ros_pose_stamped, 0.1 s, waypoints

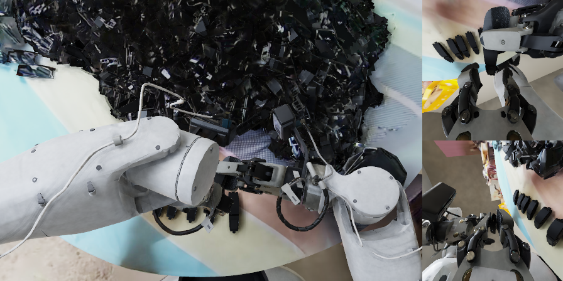R 354 -12 146, 36 91 -21, -12 -18 -98, 11. L 297 17 156, -11 -17 -98, -46 -86 21, 46. Camera 226 22 863, 24 -3 -97, -13 -99 0
right_pose: {position: {x: 0.3539, y: -0.0116, z: 0.1459}, orientation: {x: -0.760, y: 0.165, z: -0.103, w: 0.620}}
right_gripper: {position: 0.0114}
left_pose: {position: {x: 0.2972, y: 0.0170, z: 0.1559}, orientation: {x: 0.964, y: -0.243, z: -0.034, w: 0.098}}
left_gripper: {position: 0.0461}

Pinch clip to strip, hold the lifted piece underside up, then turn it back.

right_pose: {position: {x: 0.3539, y: -0.0116, z: 0.1459}, orientation: {x: -0.773, y: 0.077, z: -0.176, w: 0.605}}
right_gripper: {position: 0.0000}
left_pose: {position: {x: 0.2847, y: 0.0297, z: 0.1698}, orientation: {x: 0.965, y: -0.241, z: -0.033, w: 0.098}}
left_gripper: {position: 0.0459}
